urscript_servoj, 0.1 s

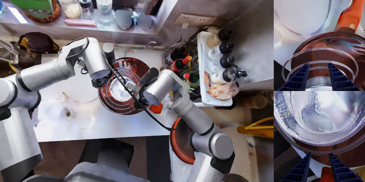R joints -93 -34 68 -80 -96 90 -100, 364 -13 170, -14 12 -98, 96 -22 -17, 45. L joints -72 60 -52 -92 89 92 -37, 405 180 173, -2 -8 -100, 98 -19 0, 46. Camera 272 107 910, 19 -13 -97, 32 -93 18
servoj([-1.6168, -0.5855, 1.1813, -1.3893, -1.6756, 1.5767, -1.7487]) # right
rq_move(145) # right
servoj([-1.2636, 1.0493, -0.9018, -1.6027, 1.5527, 1.6020, -0.6537]) # left
rq_move(142) # left

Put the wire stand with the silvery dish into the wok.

servoj([-1.6213, -0.5721, 1.1623, -1.3327, -1.6772, 1.5556, -1.7870]) # right
servoj([-1.2870, 0.9893, -0.9035, -1.5398, 1.5633, 1.6009, -0.6167]) # left
rq_move(143) # left
